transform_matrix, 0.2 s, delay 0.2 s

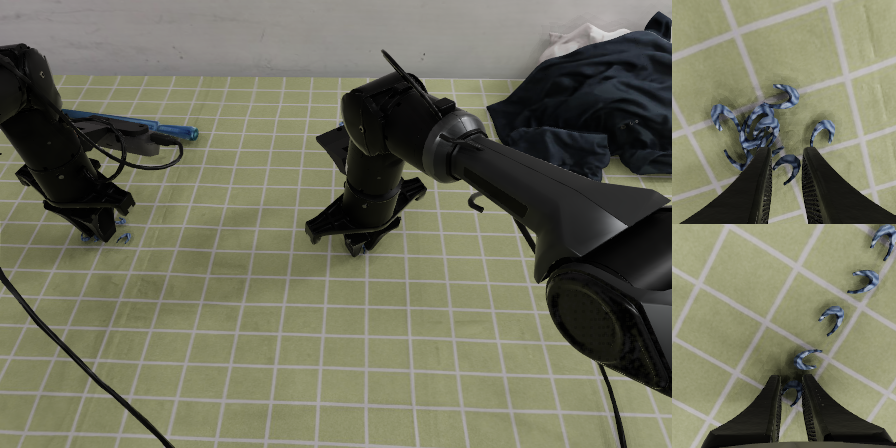R 459 -8 11, 17 9 -98, 48 -88 0, 13. L 473 309 26, 7 -4 -100, -37 -93 1, 15. Camera 11 18 525, 68 0 -73, 0 -100 -1
right matrix: 0.860 0.481 0.171 0.459 0.472 -0.877 0.089 -0.008 0.193 0.004 -0.981 0.011; gripper: 0.013
left matrix: 0.925 -0.375 0.067 0.473 -0.372 -0.927 -0.042 0.309 0.078 0.014 -0.997 0.026; gripper: 0.015

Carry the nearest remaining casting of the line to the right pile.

right matrix: 0.863 0.481 0.156 0.458 0.474 -0.877 0.082 -0.009 0.176 0.003 -0.984 0.008; gripper: 0.000
left matrix: 0.924 -0.375 0.077 0.475 -0.373 -0.927 -0.043 0.308 0.087 0.011 -0.996 0.024; gripper: 0.024
